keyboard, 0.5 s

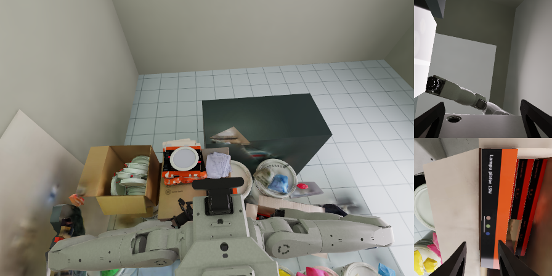R 409 1426 258, -3 99 -12, 23 12 97, 35. L -44 1076 304, 84 -17 51, -26 -96 12, 83. Camera 1220, -1 82 57, 100 2 0

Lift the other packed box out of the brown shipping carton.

R> z2 L> a44 f16 s8 i1 q5 j6
